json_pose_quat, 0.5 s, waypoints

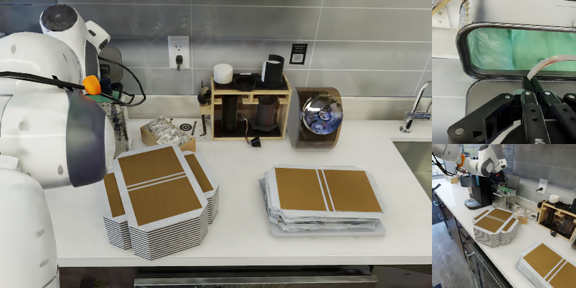R 830 162 258, 63 14 -76, -20 98 1, 4. Camera -106 -212 777, 79 1 -62, 3 -100 2
{"arm": {"position": [0.830, 0.162, 0.258], "rotation": [0.343, -0.090, 0.934, 0.039], "gripper": 0.004}}

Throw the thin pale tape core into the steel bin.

{"arm": {"position": [0.841, 0.158, 0.258], "rotation": [0.340, -0.082, 0.936, 0.030], "gripper": 0.000}}
